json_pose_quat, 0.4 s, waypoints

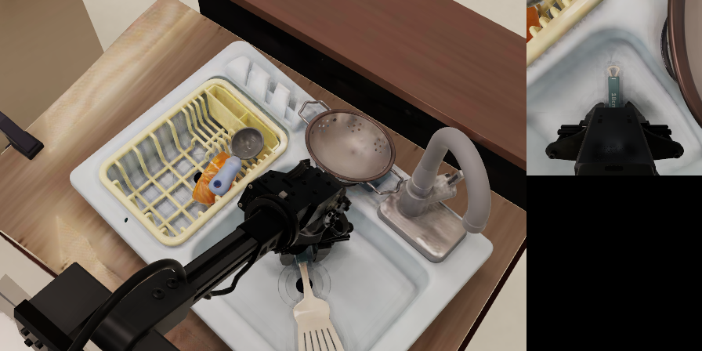R 310 -19 39, -2 3 -100, 69 -72 -4, 26. Camera 82 -127 746, 36 25 -90, 57 -82 0
{"arm": {"position": [0.310, -0.019, 0.039], "rotation": [0.018, -0.928, -0.373, 0.003], "gripper": 0.026}}

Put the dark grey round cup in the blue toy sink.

{"arm": {"position": [0.310, -0.019, 0.051], "gripper": 0.048}}
